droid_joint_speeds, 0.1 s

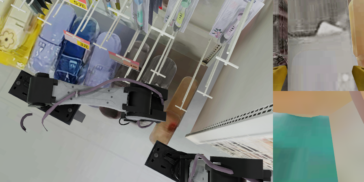R joints -65 91 94 -59 -47 -47, 267 -514 797, 83 -2 -56, -4 -100 -2, 94. L joints -68 185 74 35 -29 -61, 191 -22 131, 53 -2 -85, -6 -100 -2, 94. Camera -11 -84 1477, 16 8 -98, 46 -89 0

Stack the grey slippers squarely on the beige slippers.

[0.00, 0.00, 0.00, 0.00, 0.00, 0.00, 0.00, -0.02, 0.06, 0.20, -0.28, -0.04, -0.16, 0.00]
